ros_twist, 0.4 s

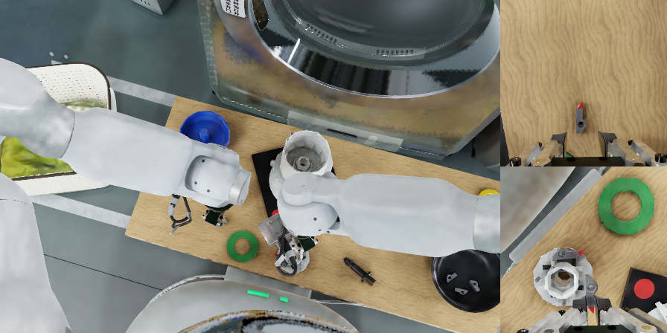R 323 -14 196, 0 0 -100, 70 71 0, 7. L 338 146 174, 0 0 -100, 99 -16 0, 31. Camera 105 22 1264, 31 8 -95, 26 -97 0

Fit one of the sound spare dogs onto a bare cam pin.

right_twist: {linear: {x: 0.000, y: 0.001, z: -0.009}, angular: {x: 0.00, y: 0.00, z: 0.02}}
right_gripper: {position: 0.000}
left_twist: {linear: {x: 0.002, y: 0.001, z: 0.000}, angular: {x: -0.01, y: -0.01, z: 0.00}}
left_gripper: {position: 0.032}
